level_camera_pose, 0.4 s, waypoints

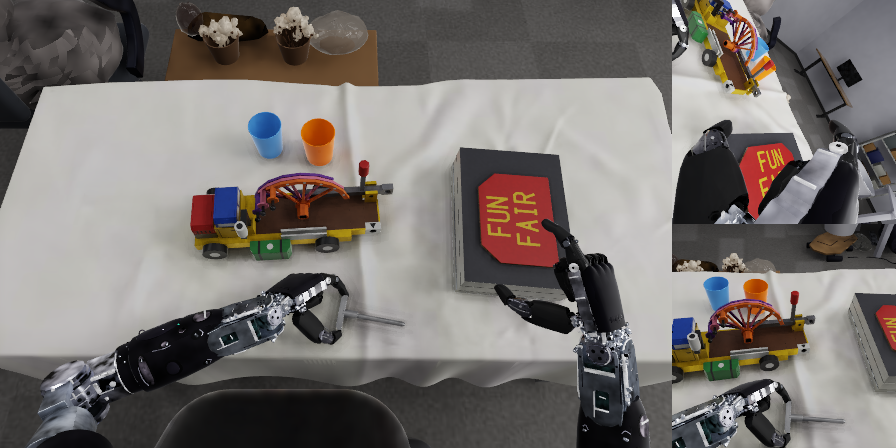R 256 571 213, -60 22 77, 38 -77 52, 99, tips 30 -24 143, 19 97 139, 2 26 75, -14 30 76, -32 34 79. L 7 761 182, 68 72 -13, 18 1 98, 59, tips -16 7 143, -6 89 138, 6 33 70, 22 35 69, 39 39 69. Camera 772, 0 91 42, 100 0 0
R564643303440522577538423552099t500500500i500500500m500500500r500500500l500500500 L502690295568572487518501598059t500500500i500500500m500500500r500500500l500500500

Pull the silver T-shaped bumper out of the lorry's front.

L502691295568572487518501598013
